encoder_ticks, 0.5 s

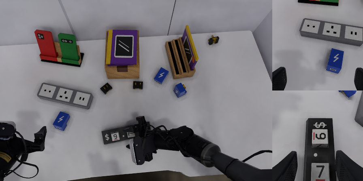R joints 35 88 -36 -89 -27 26, 222 -18 64, 21 72 -66, 90 12 42, 49. L joints -9 48 -35 5 36 -7, 250 277 163, 69 -7 -72, -11 -99 -1, 86. Camera 100 -34 799, 37 -3 -93, -7 -100 0
2442,3053,1636,1036,1746,2341,49,1940,2592,1650,2103,2463,1965,86

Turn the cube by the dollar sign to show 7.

2444,3053,1630,1043,1753,2339,48,1940,2591,1643,2105,2467,1965,87
